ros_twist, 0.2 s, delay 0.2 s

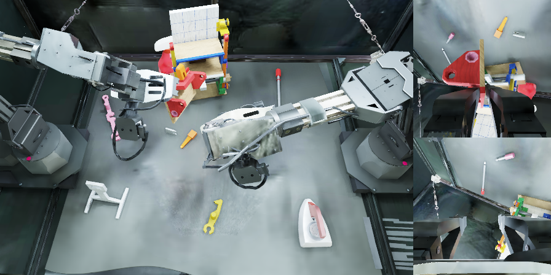R -12 -82 260, 70 -36 -62, 4 88 -47, 42. L 43 104 258, 42 -39 -82, 26 92 -30, 5. Camera -428 0 810, 54 2 -84, 2 -100 -1

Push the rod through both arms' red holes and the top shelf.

right_twist: {linear: {x: 0.227, y: -0.093, z: -0.074}, angular: {x: -0.12, y: 0.89, z: -0.53}}
right_gripper: {position: 0.042}
left_twist: {linear: {x: -0.005, y: 0.017, z: 0.021}, angular: {x: -0.32, y: 0.67, z: 0.84}}
left_gripper: {position: 0.000}
